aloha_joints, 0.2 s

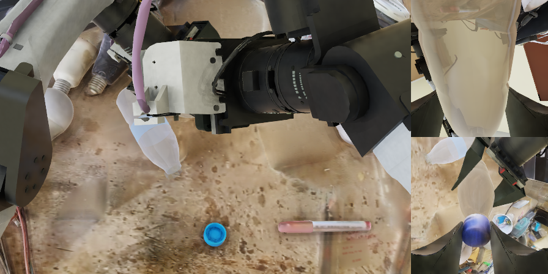R joints 25 76 81 -57 -11 -74, 311 -88 251, 47 42 -77, 83 9 56, 31. L joints -22 142 136 -87 53 -61, 361 -83 158, -33 -73 -60, 72 -61 34, 65. Camera -12 8 703, 49 -12 -86, -6 -99 10
[-0.383, 2.481, 2.366, -1.518, 0.925, -1.061, 0.75, 0.429, 1.332, 1.417, -0.988, -0.193, -1.297, 0.35]

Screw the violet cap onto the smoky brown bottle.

[-0.385, 2.482, 2.381, -1.537, 0.935, -1.048, 0.28, 0.424, 1.323, 1.398, -0.925, -0.181, -1.013, 0.28]
